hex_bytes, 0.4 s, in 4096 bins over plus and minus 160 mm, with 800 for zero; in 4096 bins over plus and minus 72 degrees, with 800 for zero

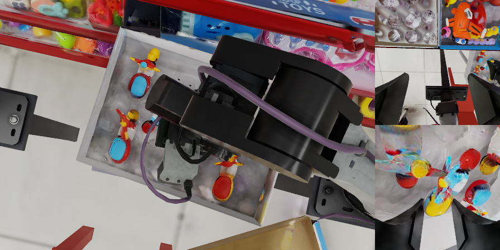R 16 902 100, -33 94 7, -93 -33 18, 40. L -286 410 351, 9 89 44, 98 -1 -19, 87. Camera 948, 4 100 7, 100 -4 0

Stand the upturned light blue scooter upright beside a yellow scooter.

7DE8F669C7B87EA80DFFF800800800800800800000
